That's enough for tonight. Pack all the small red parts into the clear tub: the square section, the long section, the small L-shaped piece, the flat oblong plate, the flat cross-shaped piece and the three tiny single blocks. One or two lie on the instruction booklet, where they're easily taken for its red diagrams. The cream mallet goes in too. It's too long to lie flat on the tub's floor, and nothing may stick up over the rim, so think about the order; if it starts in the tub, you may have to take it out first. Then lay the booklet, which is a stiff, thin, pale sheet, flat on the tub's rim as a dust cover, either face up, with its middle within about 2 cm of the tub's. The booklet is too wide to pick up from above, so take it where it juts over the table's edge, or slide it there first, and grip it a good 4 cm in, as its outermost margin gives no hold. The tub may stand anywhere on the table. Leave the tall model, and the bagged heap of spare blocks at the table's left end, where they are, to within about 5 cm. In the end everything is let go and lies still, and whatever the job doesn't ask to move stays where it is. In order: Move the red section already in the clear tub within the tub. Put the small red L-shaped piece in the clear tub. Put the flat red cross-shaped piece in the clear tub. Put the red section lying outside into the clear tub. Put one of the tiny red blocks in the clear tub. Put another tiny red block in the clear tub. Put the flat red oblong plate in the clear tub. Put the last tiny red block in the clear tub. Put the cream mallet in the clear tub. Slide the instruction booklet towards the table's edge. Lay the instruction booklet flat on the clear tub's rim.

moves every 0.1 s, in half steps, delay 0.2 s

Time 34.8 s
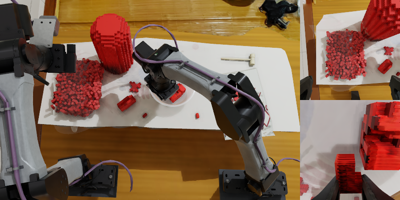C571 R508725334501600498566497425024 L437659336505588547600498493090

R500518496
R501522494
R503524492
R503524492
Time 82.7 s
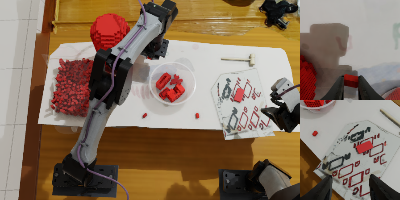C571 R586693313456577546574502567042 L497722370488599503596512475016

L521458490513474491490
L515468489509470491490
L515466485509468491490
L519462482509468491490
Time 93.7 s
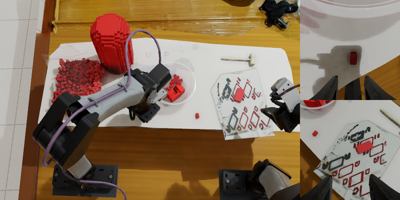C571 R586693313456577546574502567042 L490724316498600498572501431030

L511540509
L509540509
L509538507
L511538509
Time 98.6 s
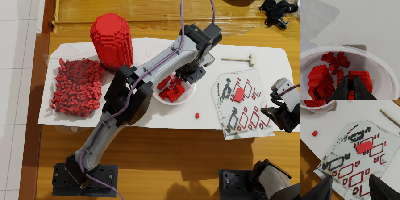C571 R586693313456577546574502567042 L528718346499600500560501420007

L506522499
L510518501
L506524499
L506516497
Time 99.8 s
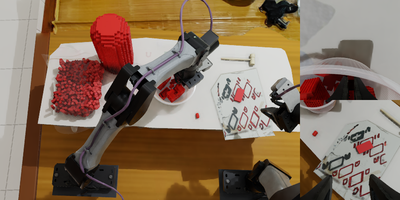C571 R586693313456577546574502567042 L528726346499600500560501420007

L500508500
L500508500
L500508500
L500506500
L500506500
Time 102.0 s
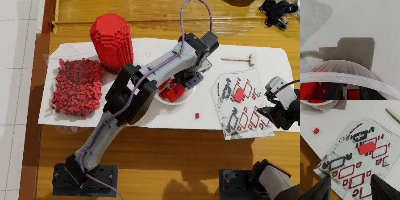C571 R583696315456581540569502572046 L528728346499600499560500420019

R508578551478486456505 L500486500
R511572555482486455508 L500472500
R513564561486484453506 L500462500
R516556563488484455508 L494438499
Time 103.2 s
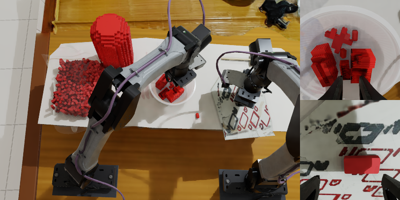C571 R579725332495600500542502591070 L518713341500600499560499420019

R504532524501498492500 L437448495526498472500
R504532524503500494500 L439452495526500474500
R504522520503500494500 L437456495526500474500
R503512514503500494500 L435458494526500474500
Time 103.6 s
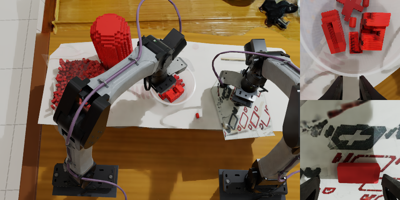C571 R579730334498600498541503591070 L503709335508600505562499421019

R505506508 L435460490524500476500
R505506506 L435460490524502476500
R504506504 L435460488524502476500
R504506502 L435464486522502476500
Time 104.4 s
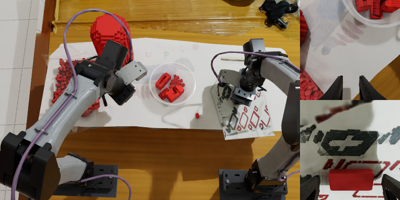C571 R579731336499600500541501591070 L479702329524595520566499425019

R502504502 L436468475522508480500
L437472471520510480500
L439474467518512480500
L445478465516512481500
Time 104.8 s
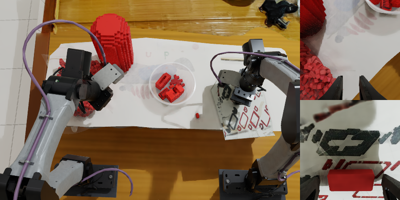C571 R579732336500600499541501591070 L463698326533589531569500427019

L457480466515514483500
L471482468515516485500
L483484471513516487500
L490484477513514489500
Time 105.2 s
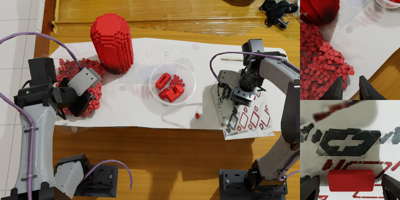C571 R579732336501600499541501591070 L451695323539585537570499429019

L494484480511512489500
L497484484511510491500
L497484488509508491500
L497484490509506491500
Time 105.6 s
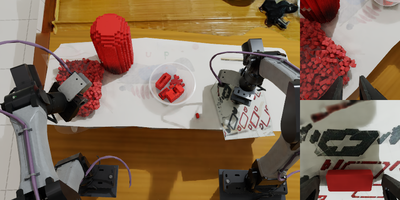C571 R579732336501600499541500591070 L446695320543582538568498427019

L495482492509506493500
L494480495509504493500
L498478496510504495500
L502478500510504495500
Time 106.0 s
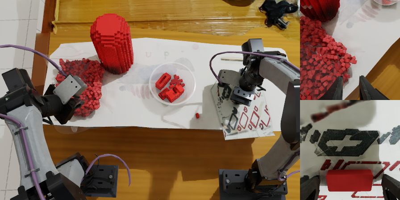C571 R579732336501600499541500591070 L444695318546580539567498426019

L508480501510504495500
L508482501508502495500
L506482501508502497500
L506482501508502497500
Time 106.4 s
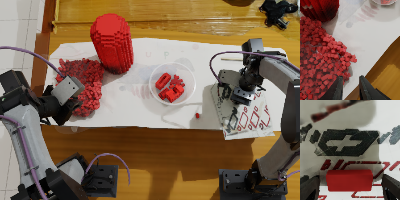C571 R579732336501600499541500591070 L443694318547579539566498425019

L506482501508500497500
L506482503508500495500
L506482503508500495500
L504482504506500495500
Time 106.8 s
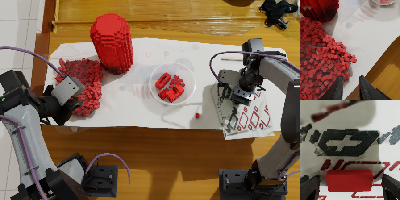C571 R579732336501600499541500591070 L443694318547579539566498425019

L504482502506500497500
L504482502506500497500
L504482502508500497500
L504482502508500497500
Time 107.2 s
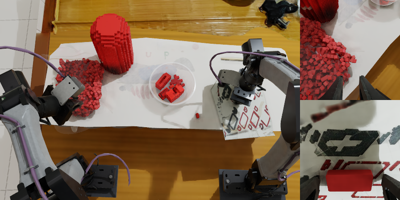C571 R579732336501600499541500591070 L443694318548579539566497424019

L504482502508500497500
L506482503508500497500
L506482503508500497500
L506482501508500497500
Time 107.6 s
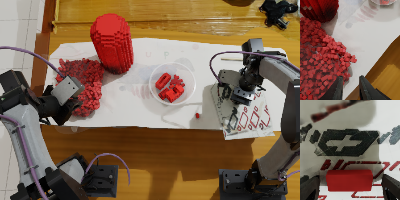C571 R579732336501600499541500591070 L443694318548579539565498424019

L506482501508500497500
L506482501508500497500
L506482503508500497500
L506482503508500497500
L506484501506500497500
L504484502506500497500
L504484502
L504484502
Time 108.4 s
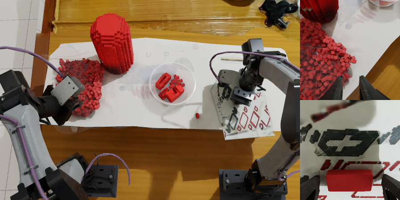C571 R579732336501600499541500591070 L443694318548578539565498424019

L502486502
L502486502
R500500498500500500460 L502486502
R500500498500500500460 L504486502
R500500498500500500460 L504486502
R500500498500500500460 L504488502
R500500498500500500460 L502490502
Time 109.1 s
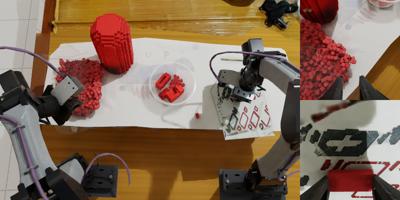C571 R579732336501600499541500591047 L443694318549578539565498424019

R500500498500500500460 L502490502
R494472501 L502490502
R488442503 L502490502
R471426509500494500490 L502490502
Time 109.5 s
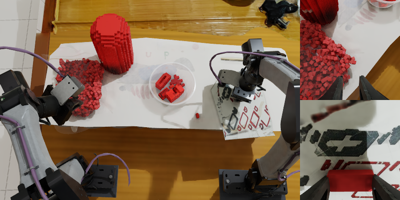C571 R579732336501600499541500591047 L443693318549578540565498424019

R459420514504490502490 L502490502
R453432508502476502490 L502490500
R454448502500466500490 L502494500
R452458504498458500490
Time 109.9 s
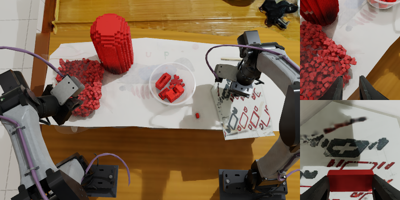C571 R574723339501600500536500593047 L443693318549577541565499424019

R448464506500454500490
R443470511498452500490
R441480511498450500490
R437486514496450498490
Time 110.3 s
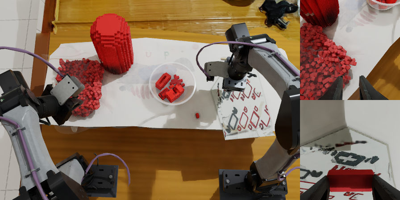C571 R565717341501600501517499599047 L444692318549577541565499424019

R435486512496448498490
R433484514496448498490
R435484514496448498490
R437486514496450498490
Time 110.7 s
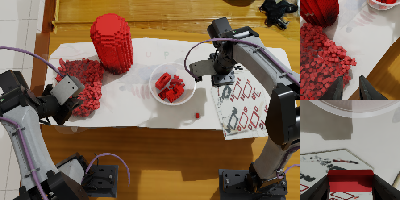C571 R553714344501600501491499600047 L444692318549577541565499424019

R437486512496450498490
R441488509496450498490
R443490509496448498490
R450496506496448498490
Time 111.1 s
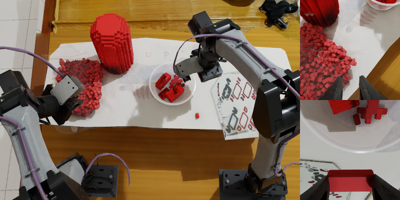C571 R541711348500600502467498594047 L444692318549577541565499424019

R456500506496448498490
R458506504494454497490
R456510506496460496490
R460526505496472498490
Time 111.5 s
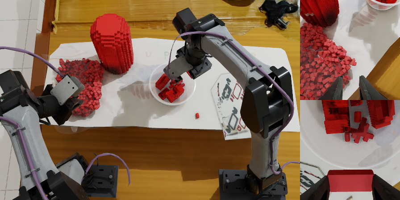C571 R532710350500600502447498585047 L444692318549577541565499424019

R470542503496484498490
R486554501496492498490
R495556506
R498554504
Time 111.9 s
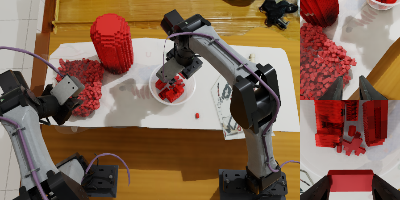C571 R525714351501600500434500575047 L444692318549577541565499424019

R500546502
R500542502
R500538502
R500536500
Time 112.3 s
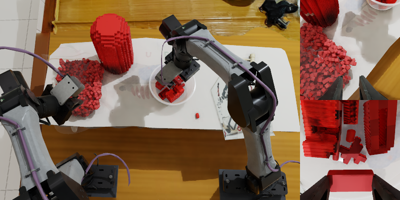C571 R524720351501600500434500575047 L444692318549577541565499424019

R500530500
R502528500
R504530500
R506534497
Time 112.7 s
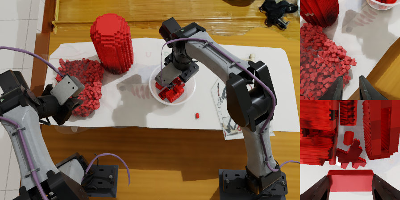C571 R524723352500600501434499575047 L444692318549577541565499424019

R506534497
R506528497
R506520497
R506516497
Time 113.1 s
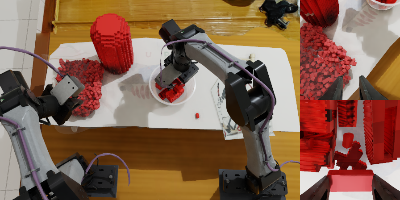C571 R524725352500600501434499575047 L444692318549577541565499424019

R506516495
R508516495
R508516495
R508516495
R508514495
R508514495
R508514495
R508514495
R508514495
R506514495
R504510498
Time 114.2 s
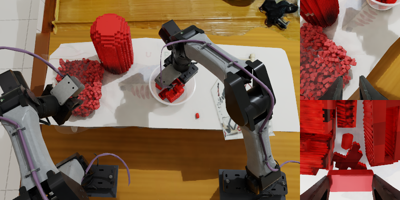C571 R524726352500600501433499574047 L444692318549577541565499424019

R502508500
R502506500
R502506500
R502506500
R502506500
R502504500
R502504498
hold
R502504498
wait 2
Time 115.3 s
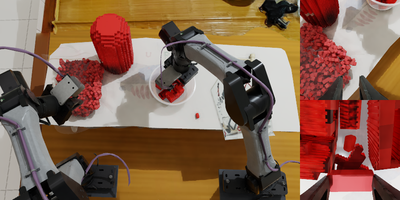C571 R524727352501600500433500574047 L444692318549577541565499424019

R502502500498500500514
R502502500498500500510
R500502498498500500508
hold
hold
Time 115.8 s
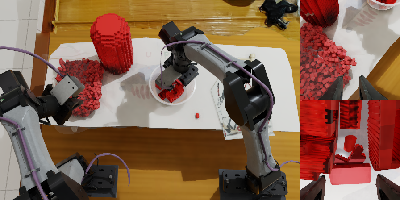C571 R524727352501600500433500574057 L444692318549577541565499424019

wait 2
R500494498
R500488500
R500474500
R500462502
R500438498
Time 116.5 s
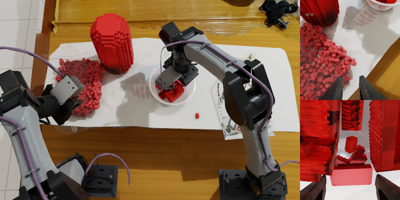C571 R524727351501600499433501574056 L444692318549577541565499424019

R503420490
R512414473502504500500
R518410458504510502500
R525416446506524503495
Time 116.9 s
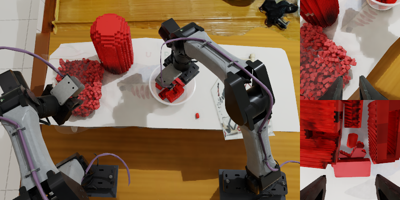C571 R525723351502600497433503574056 L444692318549577541565499424019

R529430437504538502495
R530452427504546502494
R527466423504550502500
R527474421506552501495
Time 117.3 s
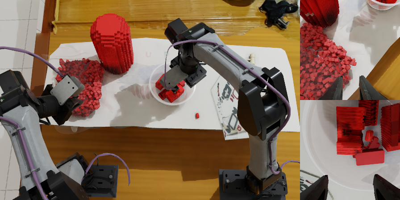C571 R529714343502600498441503581050 L444692318549577541565499424019

R522474430510552505500
R519480440512554505494
R517488446512554505500
R514502455513546507500
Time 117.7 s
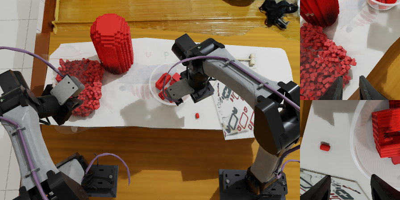C571 R535713330504600495458506591045 L444692318549577541565499424019

R512514459511536507500
R506532473511524507500
R497542488513514507500
R488530503513508509500
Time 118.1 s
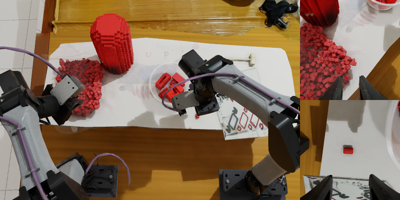C571 R541717318505600494480506598041 L444692318549577541565499424019

R485526511513506509500
R483524517513504509500
R485530513511504507500
R489532509506502505500
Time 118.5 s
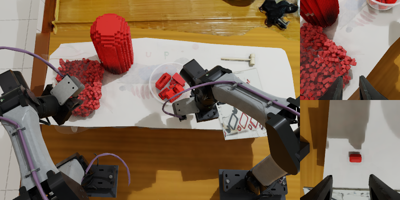C571 R541723316503600496484504599041 L444692318549577541565499424019

R489522509506502503500
R489516509506502503500
R491514509506502503500
R495516506504502504500
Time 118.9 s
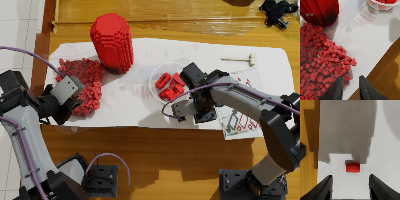C571 R541728317503600497484503599041 L444692318549577541565499424019

R494518505
R494516505
R494514505
R494508505
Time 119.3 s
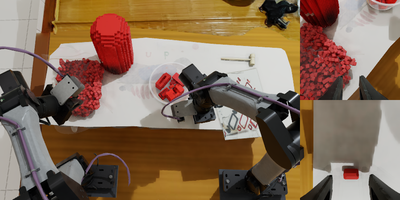C571 R541731317502600498484503599041 L444692318549577541565499424019

R496502504
R494500505
R496498502
hold
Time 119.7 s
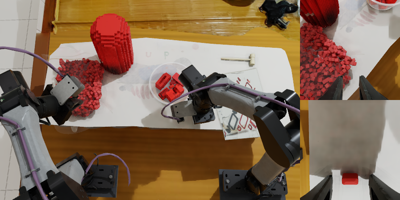C571 R540733317502600498484502599041 L444692318549577541565499424019

hold
hold
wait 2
R496496502
R496496502
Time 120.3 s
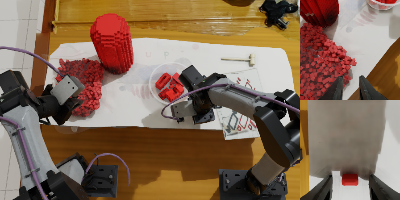C571 R540733317502600498484502599041 L444692318549577541565499424019

R498496502
R498496502
R498496502
R498496502
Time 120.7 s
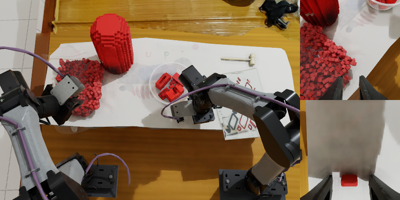C571 R540733317501600499485501599041 L444692318549577541565499424019

R498496502
R498496502
R498496502
R498496502
R498496502
R498496502
R498496500
R498496502
R498496500
R498496500
R498496502502500500460
R498496500502500500460
R498496502502500500482
R500496502502498500485
R500496502502498500485
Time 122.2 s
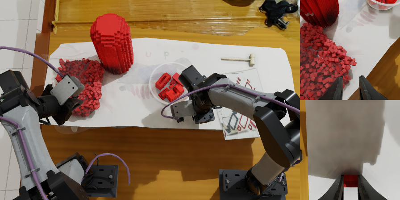C571 R540733317501600499485501599015 L444692318549577541565499424019

R500496502502498500485
R500462502
R498430504
R495398514
R492382523
R491398535498490496490
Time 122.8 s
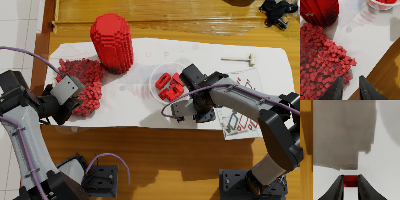C571 R540728318501600500485500599015 L444692318549577541565499424019

R495420539494480495490
R492456551491470491490
R493490563489464489490
R495510557487466489490
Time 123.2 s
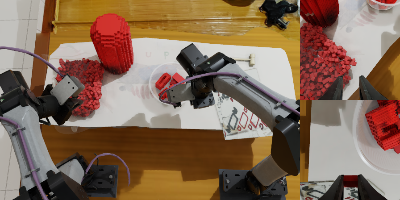C571 R534710326497600505480494598015 L444692318549577541565499424019

R493520561489464491490
R490520565493460493490
R492518551495468494490
R499532538494478495490
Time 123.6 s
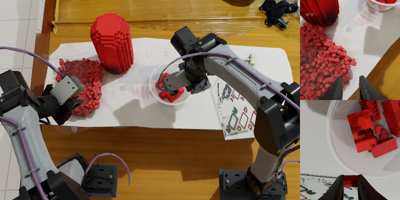C571 R531709337499600502465497593015 L444692318549577541565499424019

R505544530494488495490
R506556524494494495490
R506560518496496496490
R505554514
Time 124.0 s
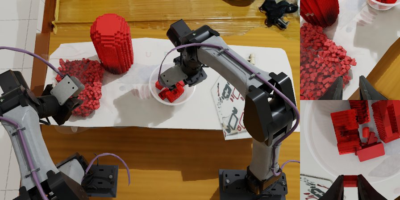C571 R529713343500600501455499589015 L444692318549577541565499424019

R507544507
R508546505
R508546505
R510546503496500496490
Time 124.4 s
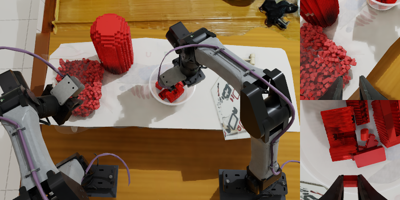C571 R529717344499600502454498589015 L444692318549577541565499424019

R510540503496500496490
R510540501496500496490
R508540501496500496490
R510542499494500495490
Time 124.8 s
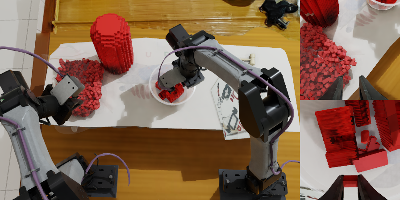C571 R528720345499600502454498589015 L444692318549577541565499424019

R510542499494500495490
R510536499494500495490
R510532499494500497490
R510528499496500496490
